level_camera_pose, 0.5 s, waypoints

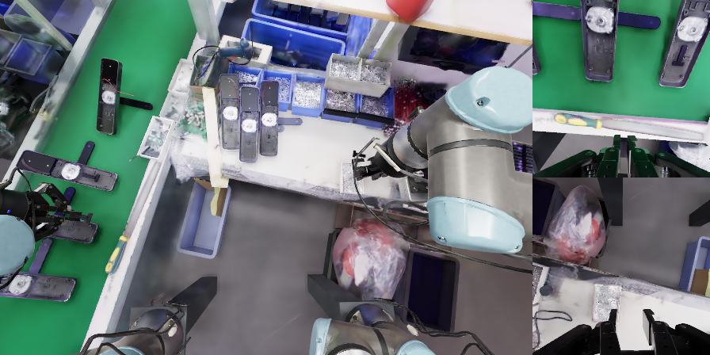R 253 517 135, 0 100 -1, -100 0 -4, 33. L -457 566 41, 19 98 -1, 15 -2 99, 10. Camera 746, 2 97 24, 100 -2 0
R563629284500600499400500496033 L386641260519598499515498599010

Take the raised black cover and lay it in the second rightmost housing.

R574640291500600499428501569033 L357663253509600498522500598000
